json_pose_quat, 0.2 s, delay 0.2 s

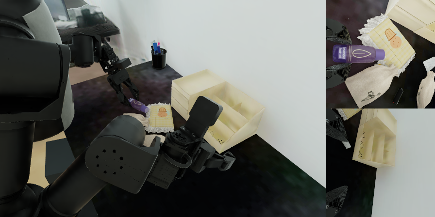R 378 -308 237, 80 27 -54, 26 -96 -9, 92. L 364 194 43, 25 -45 -86, -94 -31 -12, 40. Camera 34 -596 716, 41 65 -64, 85 -53 0
{"right": {"position": [0.378, -0.308, 0.237], "rotation": [0.104, -0.873, -0.095, -0.468], "gripper": 0.092}, "left": {"position": [0.364, 0.194, 0.043], "rotation": [0.108, 0.770, -0.579, 0.246], "gripper": 0.040}}

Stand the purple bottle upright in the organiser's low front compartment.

{"right": {"position": [0.376, -0.260, 0.221], "rotation": [0.198, -0.859, -0.037, -0.471], "gripper": 0.077}, "left": {"position": [0.369, 0.184, 0.098], "rotation": [0.095, 0.742, -0.589, 0.307], "gripper": 0.000}}
